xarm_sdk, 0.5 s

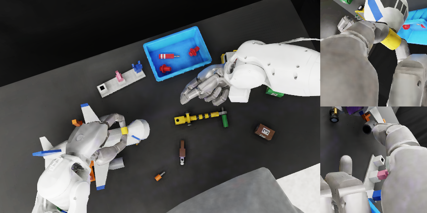R 412 -74 146, -38 90 -23, -26 14 96, 43, tips -46 -73 198, -42 -124 197, -19 -80 96, 0 -82 92, 20 -87 81. L 384 116 184, -4 -64 -77, 100 -6 0, 15, tips -39 89 192, -39 112 195, -17 78 100, 1 80 93, 21 83 84. Camera 256 60 998, 19 -7 -98, -35 -94 0
right.set_servo_cartesian([412.1, -73.6, 146.2, 103.7, 10.3, -154.8])
right.set_gripper_position(386)
right.move_thumb(-46.1, -72.9, 197.8)
right.move_index(-41.7, -123.8, 197.1)
right.move_middle(-19.2, -79.8, 96.3)
right.move_ring(0.2, -82.1, 92.4)
right.move_little(20.0, -87.5, 80.9)
left.set_servo_cartesian([383.7, 115.5, 183.6, -179.8, 39.6, 86.8])
left.set_gripper_position(132)
left.move_thumb(-39.4, 88.8, 192.1)
left.move_index(-39.1, 112.5, 194.6)
left.move_middle(-16.8, 78.4, 100.2)
left.move_ring(1.1, 79.7, 92.8)
left.move_little(20.9, 82.5, 84.4)

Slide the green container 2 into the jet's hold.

right.set_servo_cartesian([438.8, -124.0, 240.1, 113.3, 29.3, -160.2])
right.set_gripper_position(405)
right.move_thumb(-46.0, -73.1, 197.8)
right.move_index(-41.7, -123.7, 197.1)
right.move_little(20.0, -87.5, 80.8)
left.set_servo_cartesian([383.6, 115.5, 183.6, -179.9, 39.6, 86.8])
left.set_gripper_position(86)
left.move_thumb(-39.4, 88.6, 192.3)
left.move_index(-39.0, 112.3, 194.5)
left.move_middle(-16.7, 78.4, 100.2)
